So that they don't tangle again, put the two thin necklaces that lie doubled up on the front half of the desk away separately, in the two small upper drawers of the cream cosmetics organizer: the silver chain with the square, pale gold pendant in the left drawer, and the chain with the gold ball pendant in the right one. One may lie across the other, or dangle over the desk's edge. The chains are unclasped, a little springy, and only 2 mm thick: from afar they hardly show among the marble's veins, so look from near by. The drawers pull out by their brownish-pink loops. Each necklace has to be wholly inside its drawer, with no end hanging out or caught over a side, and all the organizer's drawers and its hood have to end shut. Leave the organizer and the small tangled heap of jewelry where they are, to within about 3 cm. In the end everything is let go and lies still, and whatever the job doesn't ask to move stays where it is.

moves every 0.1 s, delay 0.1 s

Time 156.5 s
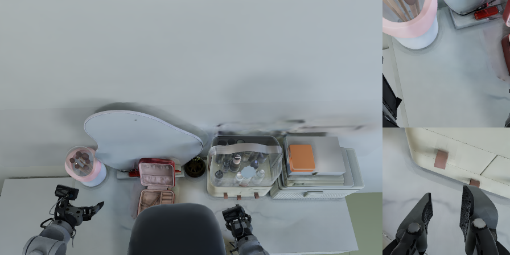C563 R535799319480542588596489527030e570754188 L402776321520562576597496478121e416762201

R493500500499503504508
R493500500499504504508
R491500499499504505505
R491501499499504506500
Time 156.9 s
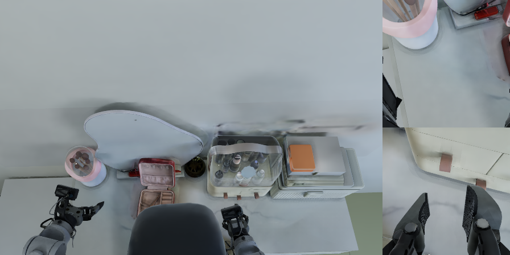C563 R533798320482542589597495522038e565755188 L402776321520562576597496478121e416762201

R492501500499504506500
R494500500499503504500
R496500500
R497500499
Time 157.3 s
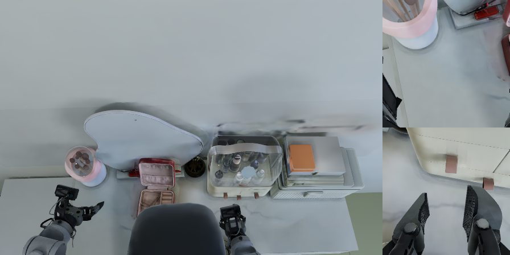C563 R531799320484542589599501517038e562755187 L402776321520562576597496478121e416762201

R498500499
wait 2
R498505513
R497510528
R497506526500501501500
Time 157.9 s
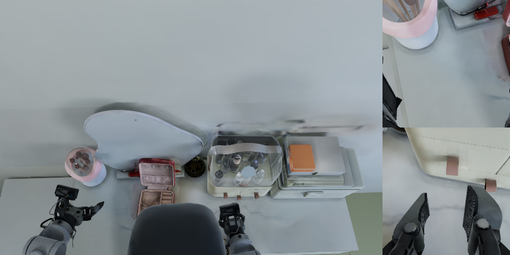C563 R530800323484543589599501517038e561757190 L402776321520562576597496478121e416762201

R497502520
R498502519
R500500513501500500462
R500499505501500500462
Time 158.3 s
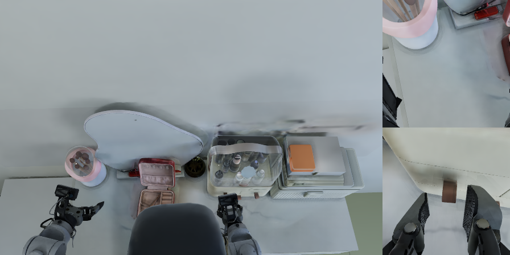C563 R530802331485543589599502516031e559763197 L402776321520562576597496478121e416762201

R499500500500499500477
R499500500500499500486
R499500500500499500486
R499500500500499500486
hold
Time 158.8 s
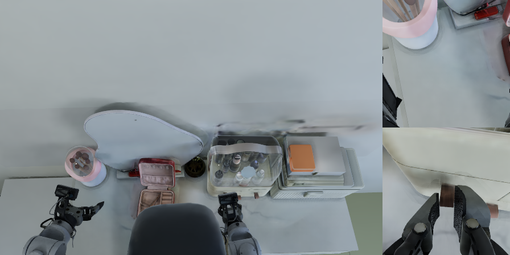C563 R530802332485543589599502516015e559764198 L402776321520562576597496478121e416762201

hold
R499500495
R499500490
R499500478
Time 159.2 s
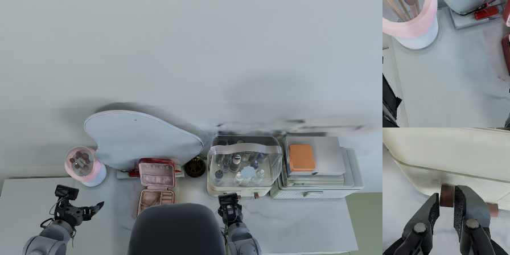C563 R530802331485543589599502516015e559763196 L402776321520562576597496478121e416762201

R499500470
R499500465
R499500467
R499501474
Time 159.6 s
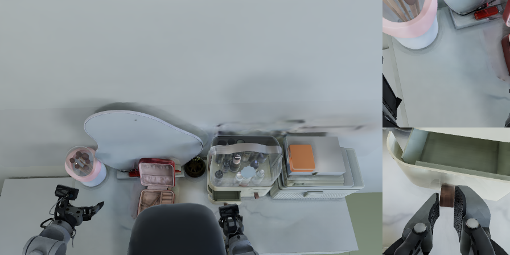C563 R530802320484542589599502516015e561756188 L402776321520562576597496478121e416762201

R499501479
R499500482
R499500484
R499500487
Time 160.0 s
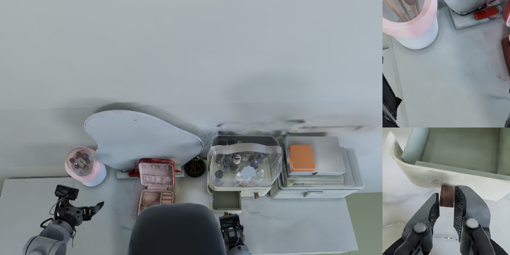C563 R530802312484542589599502516015e562750182 L402776321520562576597496478121e416762201

R499500490
R499500492
R499500492
R500500492
